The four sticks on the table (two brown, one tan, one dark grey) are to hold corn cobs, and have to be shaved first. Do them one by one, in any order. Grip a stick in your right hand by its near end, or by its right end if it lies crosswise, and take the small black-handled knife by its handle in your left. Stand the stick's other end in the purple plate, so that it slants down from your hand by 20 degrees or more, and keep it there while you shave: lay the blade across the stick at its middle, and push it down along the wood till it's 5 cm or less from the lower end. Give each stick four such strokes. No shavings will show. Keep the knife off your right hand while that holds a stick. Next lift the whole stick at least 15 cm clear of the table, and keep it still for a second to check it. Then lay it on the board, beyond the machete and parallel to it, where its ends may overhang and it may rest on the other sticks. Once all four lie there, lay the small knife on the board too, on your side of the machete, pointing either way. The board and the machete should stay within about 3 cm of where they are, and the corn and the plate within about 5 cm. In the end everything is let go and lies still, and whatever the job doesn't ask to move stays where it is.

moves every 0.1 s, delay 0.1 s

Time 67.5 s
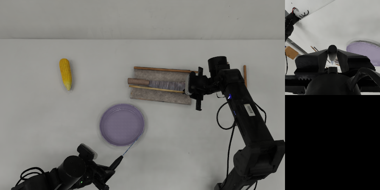C563 R539689349447582523487519403008 L472685270565571526428549549020

R513510527503498500493
R517515531
R511511520501499499493
R510509520502499500493
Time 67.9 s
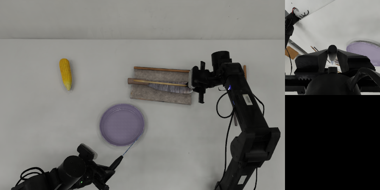C563 R544693359447581525488522403008 L472685270565571526428549549020

R512511525503498500493
R517516532502499500493
R512512520
R511511519501499499493
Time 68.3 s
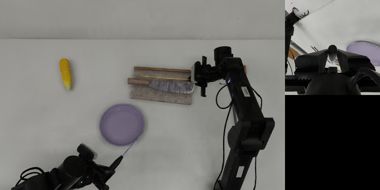C563 R548697369447580528490526404008 L472685270565571526428549549020

R512512525502498499493
R517517530502499500493
R512514517
R509517514500499500493
